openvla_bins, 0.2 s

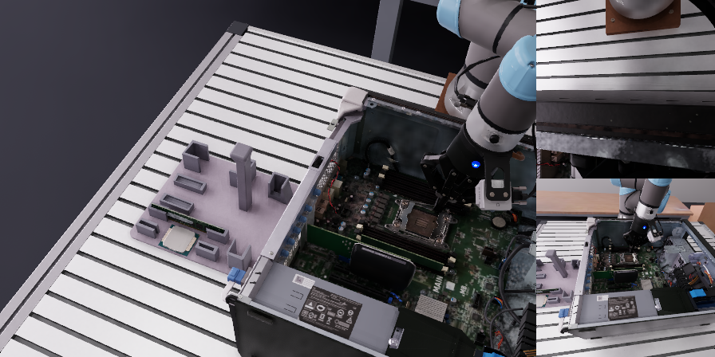R 283 38 984, -15 58 80, 90 42 -13, 0. Camera 828, 0 -64 -77

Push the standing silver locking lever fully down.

128 124 121 128 128 128 116
